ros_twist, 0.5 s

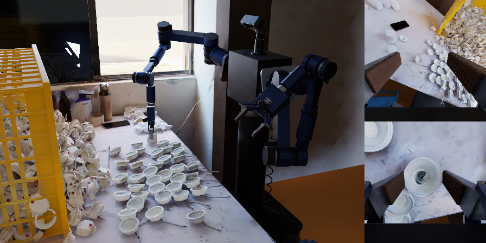R 421 -297 40, 1 0 -100, -33 -94 0, 59. L 310 528 369, 76 0 -65, 34 -85 40, 75. Camera 933 1618 845, -32 -88 -34, -94 34 0

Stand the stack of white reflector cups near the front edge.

right_twist: {linear: {x: -0.002, y: 0.001, z: 0.022}, angular: {x: -0.01, y: 0.00, z: 0.00}}
right_gripper: {position: 0.055}
left_twist: {linear: {x: 0.000, y: 0.000, z: 0.000}, angular: {x: 0.00, y: 0.00, z: 0.00}}
left_gripper: {position: 0.075}
